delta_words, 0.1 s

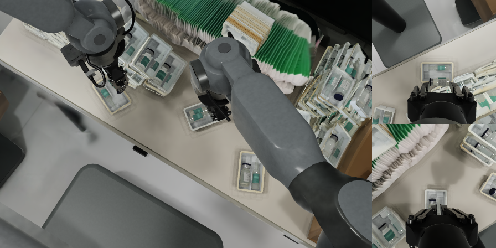R 59 1042 354, -3 100 8, 38 9 -92, 11. L -170 1038 430, 0 100 0, -57 0 82, 52. Camera 1095, 0 96 30, 100 0 0

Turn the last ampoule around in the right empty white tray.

R right 0 close 11 L near 1 tipaway 1 tipright 2 close 7
